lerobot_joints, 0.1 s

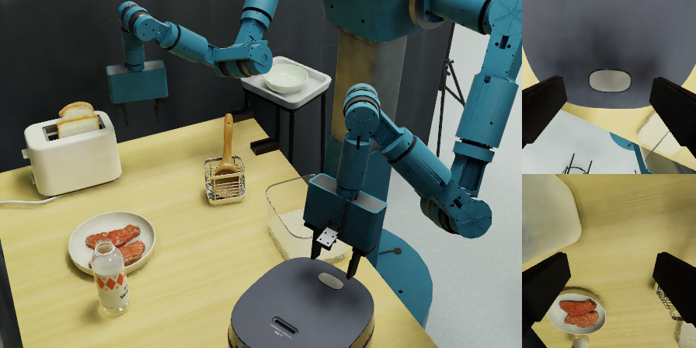R joints 143 -115 99 78 -31 -128 -70, 472 -345 190, 0 -3 -100, -91 41 -1, 72. L joints -123 -77 125 -117 -27 128 -59, 489 384 256, 17 4 -99, 21 -98 -1, 72. Torso joints 312. Base. Head -3 53. Camera 1151 981 1170, -49 -61 -62, -78 63 0
{"right_j1.pos": 142.6, "right_j2.pos": -115.2, "right_j3.pos": 98.6, "right_j4.pos": 78.3, "right_j5.pos": -30.6, "right_j6.pos": -128.2, "right_j7.pos": -70.2, "right_grip.pos": 100, "left_j1.pos": -123.0, "left_j2.pos": -77.4, "left_j3.pos": 125.1, "left_j4.pos": -116.9, "left_j5.pos": -27.1, "left_j6.pos": 128.0, "left_j7.pos": -58.6, "left_grip.pos": 100, "t1.pos": 312.4, "forward.pos": 0.0, "left.pos": 0.0, "turn_left.pos": 0.0, "pan.pos": -2.6, "tilt.pos": 52.6}

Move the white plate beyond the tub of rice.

{"right_j1.pos": 145.2, "right_j2.pos": -115.2, "right_j3.pos": 101.5, "right_j4.pos": 71.5, "right_j5.pos": -27.9, "right_j6.pos": -124.9, "right_j7.pos": -51.6, "right_grip.pos": 100, "left_j1.pos": -123.0, "left_j2.pos": -77.4, "left_j3.pos": 125.1, "left_j4.pos": -116.9, "left_j5.pos": -27.1, "left_j6.pos": 128.0, "left_j7.pos": -58.6, "left_grip.pos": 100, "t1.pos": 312.4, "forward.pos": 0.0, "left.pos": 0.0, "turn_left.pos": 0.0, "pan.pos": -2.5, "tilt.pos": 52.5}
